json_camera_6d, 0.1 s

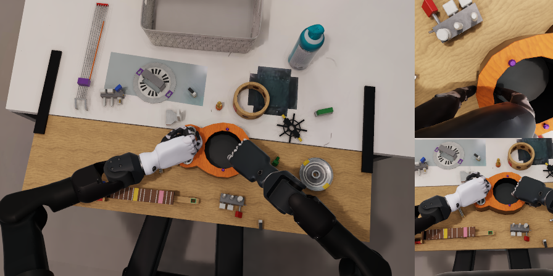R 95 75 1003, -1 20 98, -79 -60 11, 23, tips -16 95 167, -16 143 177, -33 104 137, -39 104 115, -53 104 115. L -57 -13 984, 12 -50 86, 99 15 -5, 42, tips 42 103 149, 42 169 146, 50 116 106, 63 116 91, 86 113 82. Camera 1038, 0 -20 -98
{"right": {"position": [0.095, 0.075, 1.003], "rotation": [-0.614, 0.773, -0.159, -0.789, -0.603, 0.115], "gripper": 0.023, "thumb": [-0.016, 0.095, 0.167], "index": [-0.016, 0.143, 0.177], "middle": [-0.033, 0.104, 0.137], "ring": [-0.039, 0.104, 0.115], "little": [-0.053, 0.104, 0.115]}, "left": {"position": [-0.057, -0.013, 0.984], "rotation": [0.106, -0.854, -0.509, 0.988, 0.150, -0.047], "gripper": 0.042, "thumb": [0.042, 0.103, 0.149], "index": [0.042, 0.169, 0.146], "middle": [0.050, 0.116, 0.106], "ring": [0.063, 0.116, 0.091], "little": [0.086, 0.113, 0.082]}}

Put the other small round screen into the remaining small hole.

{"right": {"position": [0.095, 0.075, 1.003], "rotation": [-0.614, 0.773, -0.160, -0.789, -0.604, 0.114], "gripper": 0.000, "thumb": [-0.017, 0.095, 0.167], "index": [-0.016, 0.143, 0.177], "middle": [-0.033, 0.104, 0.137], "ring": [-0.039, 0.104, 0.115], "little": [-0.053, 0.104, 0.115]}, "left": {"position": [-0.051, -0.008, 0.983], "rotation": [-0.027, -0.879, -0.477, 0.999, -0.015, -0.028], "gripper": 0.046, "thumb": [0.042, 0.103, 0.149], "index": [0.042, 0.168, 0.146], "middle": [0.050, 0.116, 0.106], "ring": [0.063, 0.116, 0.091], "little": [0.086, 0.113, 0.082]}}
